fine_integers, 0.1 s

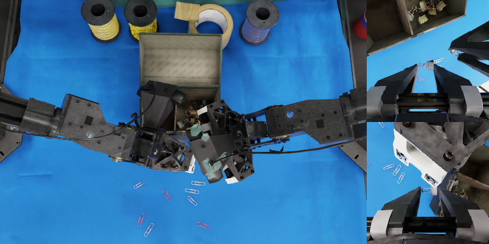R -62 -41 114, -8 52 -85, 90 40 16, 26. L -72 19 98, 3 -37 -93, -28 -89 35, 26. Camera -159 11 781, 23 -2 -97, 1 -100 2
-6218,-4097,11427,-14343,-23140,-5850,2561,-7195,1877,9825,27423,-3896,1207,2579

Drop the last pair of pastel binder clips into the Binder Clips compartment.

-3442,-4776,12480,-14353,-23108,-6310,668,-5178,57,11671,26646,-4212,1397,656
